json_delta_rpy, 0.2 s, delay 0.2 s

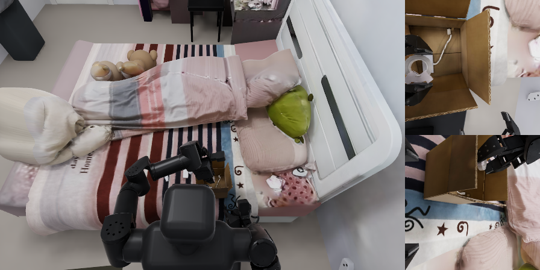R 265 -221 135, 82 15 -55, 17 -99 -2, 105. L 394 -100 161, -25 -40 -88, -97 6 25, 43. Camera -108 -39 1360, 55 -1 -83, 0 -100 1

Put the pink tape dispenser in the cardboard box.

{"left": {"position": {"x": -4.4, "y": -4.0, "z": -26.0}, "rotation": {"roll": 0.3, "pitch": 0.7, "yaw": -1.0}, "grip": 0.28}}
